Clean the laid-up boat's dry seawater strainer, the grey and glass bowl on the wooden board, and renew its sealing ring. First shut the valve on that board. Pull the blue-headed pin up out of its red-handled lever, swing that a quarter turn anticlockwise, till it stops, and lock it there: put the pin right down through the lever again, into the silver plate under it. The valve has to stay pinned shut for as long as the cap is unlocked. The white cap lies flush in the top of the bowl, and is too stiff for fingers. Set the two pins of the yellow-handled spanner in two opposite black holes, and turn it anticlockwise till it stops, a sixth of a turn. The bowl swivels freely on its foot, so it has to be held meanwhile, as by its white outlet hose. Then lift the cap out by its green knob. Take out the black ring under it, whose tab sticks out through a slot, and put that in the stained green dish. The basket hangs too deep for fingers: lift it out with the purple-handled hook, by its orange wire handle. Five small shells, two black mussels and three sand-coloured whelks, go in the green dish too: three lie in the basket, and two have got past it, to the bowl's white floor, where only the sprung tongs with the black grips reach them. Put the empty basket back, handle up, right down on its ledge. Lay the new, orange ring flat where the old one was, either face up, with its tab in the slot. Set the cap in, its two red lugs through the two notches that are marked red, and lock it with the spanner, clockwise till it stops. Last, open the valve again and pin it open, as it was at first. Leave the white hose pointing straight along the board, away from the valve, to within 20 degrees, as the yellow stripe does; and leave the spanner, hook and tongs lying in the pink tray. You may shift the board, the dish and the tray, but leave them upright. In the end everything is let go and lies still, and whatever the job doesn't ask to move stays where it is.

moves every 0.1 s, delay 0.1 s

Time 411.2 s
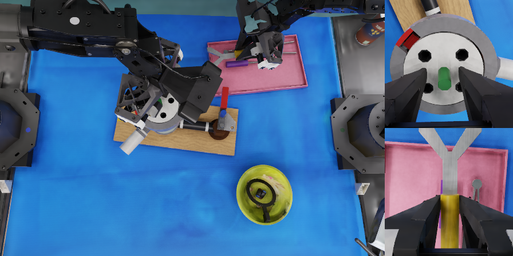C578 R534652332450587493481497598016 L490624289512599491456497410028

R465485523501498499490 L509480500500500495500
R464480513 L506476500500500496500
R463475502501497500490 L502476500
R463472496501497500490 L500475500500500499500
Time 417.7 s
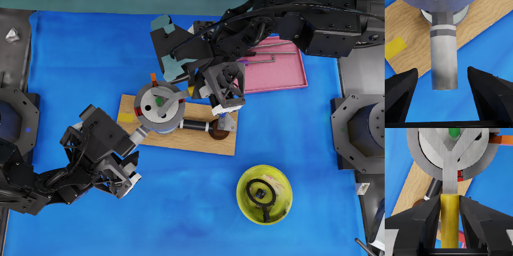C578 R505617292462592488470500595016 L473636270535583544574504433045

L504501504499499498500
L503500502
L503499503
L502500503
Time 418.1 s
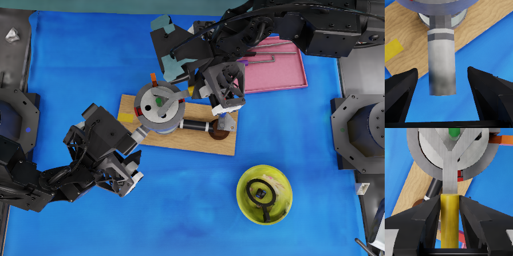C578 R505617292462592488470500595016 L474637271537582543574502433045

L502499503
L501499503
L501499503
L501499502
L501499501499499499460
L501499501499499499460
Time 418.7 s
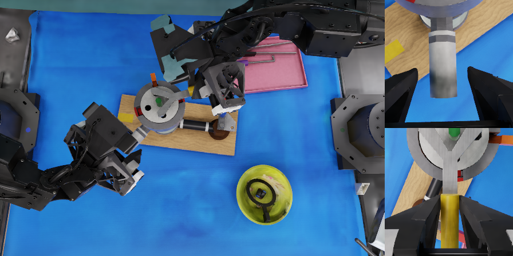C578 R505617292462592488470500595016 L474637271536582544575502434038

L500499500500500499470
L500499500500500499478
L500499500500500500477
L500499500500500500477
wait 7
R501506504501499500490
R502511508501498499490
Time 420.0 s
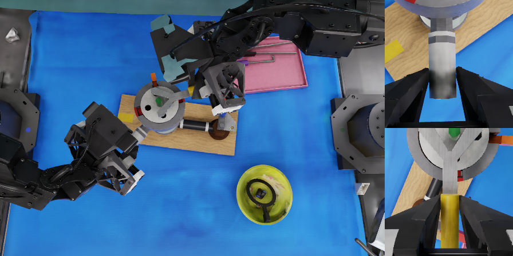C578 R505617292462592488470500595016 L474637271536582543575502434024

R501510508
R500508506
R500507506
R500507506
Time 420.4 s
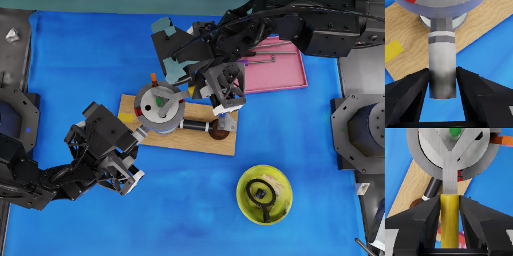C578 R505618292462592488467499594016 L474637271536582543575502434024

R500507506
R500507506
R500511506
R500513504
R501514502
R501514500
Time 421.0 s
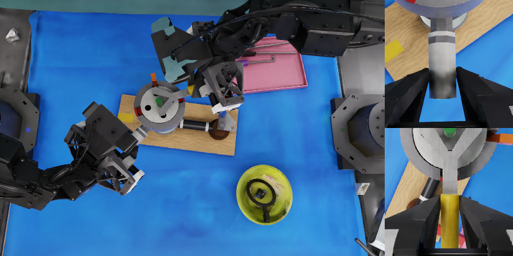C578 R505620294462592488468499595016 L474637271536582543575502434024

R501511500
R501508501
R501505501
R500504501
